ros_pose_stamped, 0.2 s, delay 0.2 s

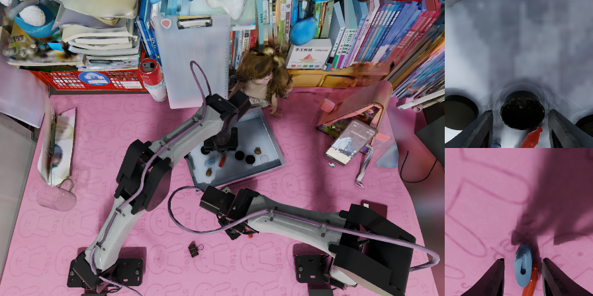R 129 -57 29, 0 -1 -100, 61 -79 0, 29. L 366 -9 23, -1 0 -100, -1 -100 0, 42. Camera 48 -6 822, 37 -1 -93, -2 -100 0
right_pose: {position: {x: 0.1289, y: -0.0568, z: 0.0288}, orientation: {x: 0.947, y: 0.322, z: -0.001, w: 0.003}}
right_gripper: {position: 0.0292}
left_pose: {position: {x: 0.3663, y: -0.0089, z: 0.0225}, orientation: {x: -1.000, y: 0.005, z: 0.003, w: 0.002}}
left_gripper: {position: 0.0418}

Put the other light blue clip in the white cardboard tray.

right_pose: {position: {x: 0.1291, y: -0.0576, z: 0.0155}, orientation: {x: 0.951, y: 0.309, z: 0.000, w: 0.002}}
right_gripper: {position: 0.0287}
left_pose: {position: {x: 0.3605, y: 0.0016, z: 0.0980}, orientation: {x: -1.000, y: 0.007, z: -0.001, w: -0.001}}
left_gripper: {position: 0.0410}
